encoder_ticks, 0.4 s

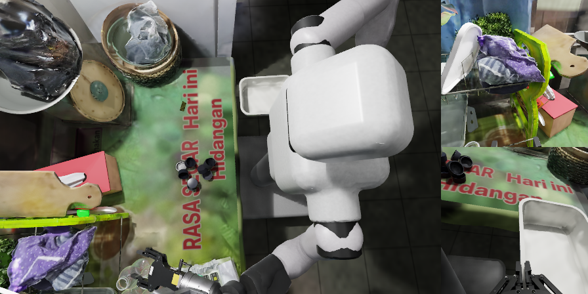R joints -79 36 -45 -107 -23 -28 -75, -19 -186 75, 86 -10 -49, 0 -98 20, 3. L joints 8 13 -27 -130 -6 54 -41, 457 295 293, 90 -28 -33, -28 -96 4, 54. Camera 234 142 1041, -1 -21 -98, -100 5 0
1151,2458,1537,825,1783,1731,1200,3,2138,2195,1741,572,1978,2661,1578,54

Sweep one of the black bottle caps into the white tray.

1171,2412,1578,881,1799,1699,1252,0,2150,2169,1772,547,1985,2696,1596,53
